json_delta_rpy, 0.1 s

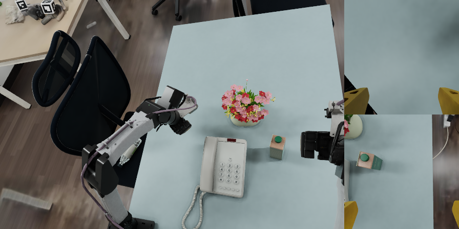R 269 -345 318, 47 2 -88, 1 -100 -2, 94. L 428 143 127, 40 4 -92, -67 -67 -32, 68. Camera 3 -203 974, 43 37 -82, 18 -93 -33

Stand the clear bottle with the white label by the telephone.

{"left": {"position": {"x": 1.7, "y": 13.6, "z": -3.6}, "rotation": {"roll": 0.3, "pitch": 0.5, "yaw": -1.1}, "grip": 0.73}}
